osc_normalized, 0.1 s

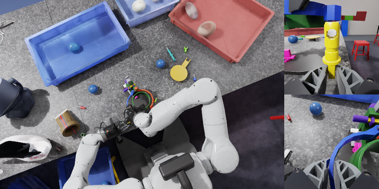R 388 68 161, 59 19 -79, 30 -95 0, 8. L 330 108 61, 5 -99 -14, -100 -5 -2, 11. Camera 191 77 1257, 22 -10 -97, -41 -91 0

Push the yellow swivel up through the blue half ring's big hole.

[0.000, 0.000, 0.000, 0.000, 0.000, 0.000, 1.00, 0.001, -0.020, -0.002, 0.000, 0.000, 0.000, 1.00]
